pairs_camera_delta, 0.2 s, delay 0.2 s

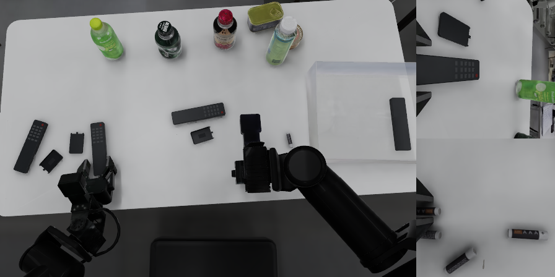R 107 101 831, 2 20 98, 100 -5 -1, 20. L -302 68 843, -11 -72 69, 99 -14 1, 56. Camera 853, -2 -20 -98

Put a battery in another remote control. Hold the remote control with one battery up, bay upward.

R: position x=+2 y=-1 z=+1 rotation rx=+0.0 ry=+0.2 rz=+0.5 grip=-5 | L: position x=+1 y=-1 z=+0 grip=+1
